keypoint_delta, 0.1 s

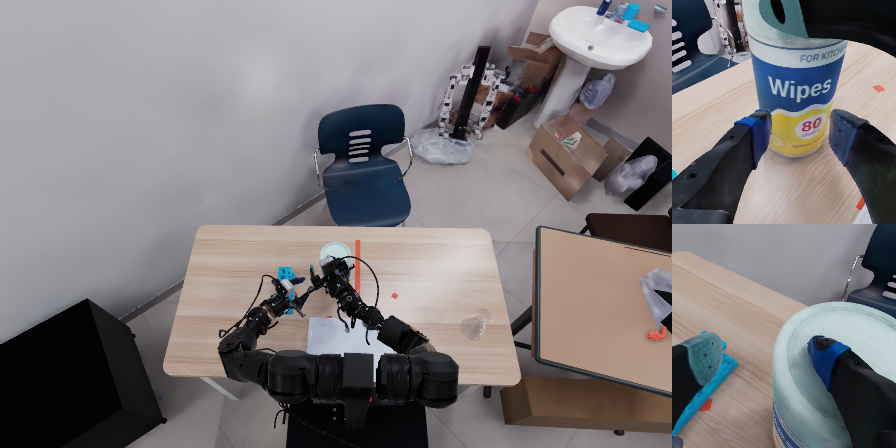R -75 1152 593, -48 27 84, 86 -5 51, 56. L -126 1205 541, 74 14 66, 66 1 -75, 36. Camera 1369, -2 84 54, 100 2 0

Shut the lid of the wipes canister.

R500497495504505500496506496 L499501499500499500500500500
